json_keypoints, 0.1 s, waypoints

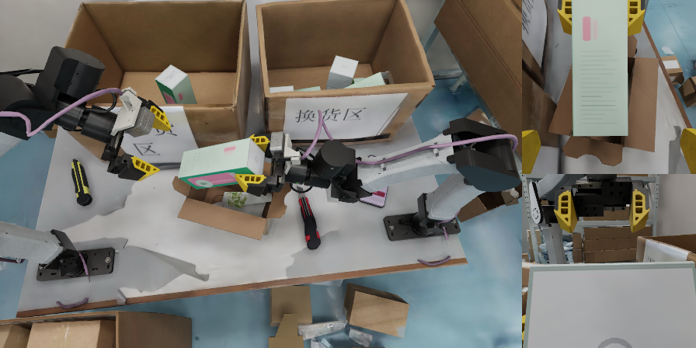R 110 -6 284, 21 96 18, 98 -21 0, 68. L 131 155 340, -16 -76 -63, -98 20 1, 93. Camera -205 -24 865, 44 -3 -90, -11 -99 -2
{"right": {"points": [85.1, -121.5, 262.1, 67.2, 3.1, 284.0, 153.2, -15.7, 284.5]}, "left": {"points": [150.2, 245.9, 415.6, 75.7, 165.8, 340.6, 186.5, 143.7, 339.2]}}

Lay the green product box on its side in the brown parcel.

{"right": {"points": [82.6, -126.8, 280.9, 67.3, -6.1, 314.1, 143.3, -21.2, 313.8]}, "left": {"points": [150.1, 245.7, 415.1, 74.8, 165.7, 340.3, 187.0, 143.6, 338.5]}}
